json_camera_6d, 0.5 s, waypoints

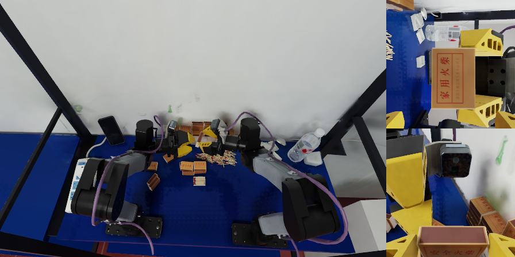R 39 37 814, -92 -15 36, 33 -78 53, 49. L -11 60 816, 98 -4 20, 15 -55 -82, 65. Camera 881, 3 -56 -83
{"right": {"position": [0.039, 0.037, 0.814], "rotation": [-0.202, -0.607, -0.768, 0.332, -0.781, 0.529], "gripper": 0.049}, "left": {"position": [-0.011, 0.060, 0.816], "rotation": [-0.141, -0.836, 0.530, 0.151, -0.547, -0.823], "gripper": 0.065}}

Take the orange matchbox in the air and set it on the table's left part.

{"right": {"position": [0.040, 0.037, 0.815], "rotation": [-0.204, -0.605, -0.770, 0.346, -0.780, 0.522], "gripper": 0.045}, "left": {"position": [0.009, 0.041, 0.827], "rotation": [-0.188, -0.840, 0.510, 0.157, -0.538, -0.828], "gripper": 0.066}}
